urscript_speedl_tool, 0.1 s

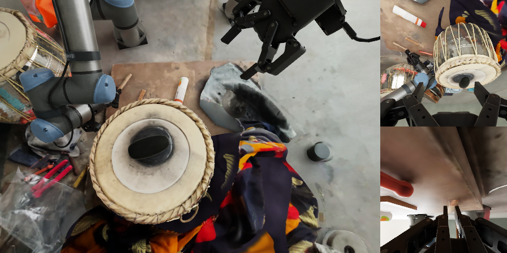R -288 695 406, 36 56 74, -90 0 44, 14. L 85 313 253, -60 77 -22, 34 0 -94, 84. Camera 755, 1 94 35, 100 -1 0

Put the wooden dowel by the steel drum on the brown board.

speedl(in_tool([0.004, 0.000, 0.002, -0.03, -0.03, -0.02]), a=5) # right
rq_move(162) # right
speedl(in_tool([0.000, 0.000, 0.000, 0.00, 0.00, 0.00]), a=5) # left
rq_move(10) # left
